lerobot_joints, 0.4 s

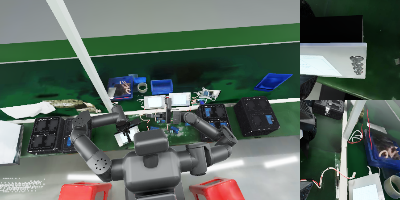R joints -22 -54 34 -127 -122 33 -40, 399 -34 211, 39 66 -64, 21 -74 -64, 108. L joints -83 40 -108 -110 75 71 -7, 300 163 31, -17 -5 -98, -94 -29 18, 92. Camera -118 0 1409, 48 -3 -88, -10 -100 -2
{"right_j1.pos": -21.6, "right_j2.pos": -54.1, "right_j3.pos": 33.7, "right_j4.pos": -126.9, "right_j5.pos": -121.8, "right_j6.pos": 32.9, "right_j7.pos": -40.2, "right_grip.pos": 100, "left_j1.pos": -82.9, "left_j2.pos": 40.4, "left_j3.pos": -107.9, "left_j4.pos": -110.3, "left_j5.pos": 74.6, "left_j6.pos": 71.1, "left_j7.pos": -7.1, "left_grip.pos": 85}

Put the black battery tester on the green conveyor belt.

{"right_j1.pos": -21.6, "right_j2.pos": -54.1, "right_j3.pos": 33.7, "right_j4.pos": -126.9, "right_j5.pos": -121.8, "right_j6.pos": 32.9, "right_j7.pos": -40.2, "right_grip.pos": 100, "left_j1.pos": -83.9, "left_j2.pos": 40.2, "left_j3.pos": -108.5, "left_j4.pos": -110.3, "left_j5.pos": 75.0, "left_j6.pos": 70.5, "left_j7.pos": -7.1, "left_grip.pos": 47}
